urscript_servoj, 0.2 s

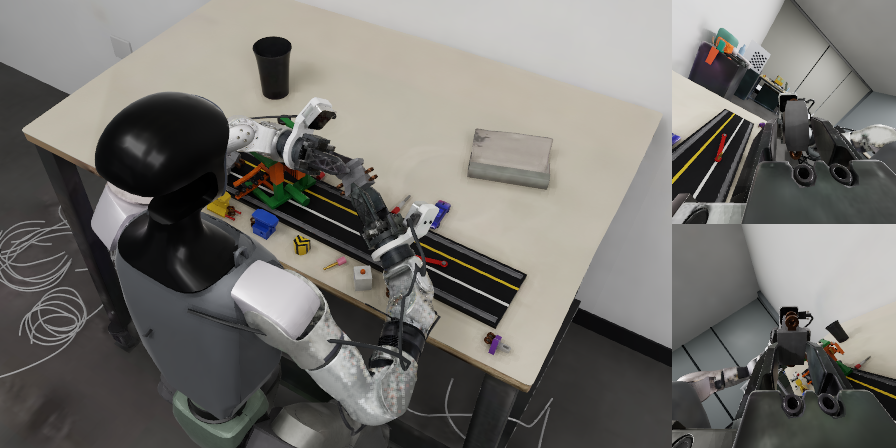R joints -11 -35 12 -4 85 18 48, 286 -68 188, 41 80 43, 79 -8 -60, 28. L joints -59 41 -46 17 -93 33 -49, 304 -39 205, -3 -99 10, -80 9 60, 37. Camera -354 -464 923, 56 39 -73, 57 -82 0
servoj([-0.1857, -0.6106, 0.2075, -0.0692, 1.4885, 0.3136, 0.8420]) # right
rq_move(173) # right
servoj([-1.0223, 0.7096, -0.8048, 0.2999, -1.6155, 0.5744, -0.8515]) # left
rq_move(146) # left

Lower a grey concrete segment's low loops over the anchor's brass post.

rq_move(255) # right
servoj([-1.0258, 0.7030, -0.8009, 0.2983, -1.6232, 0.5725, -0.8414]) # left
rq_move(145) # left
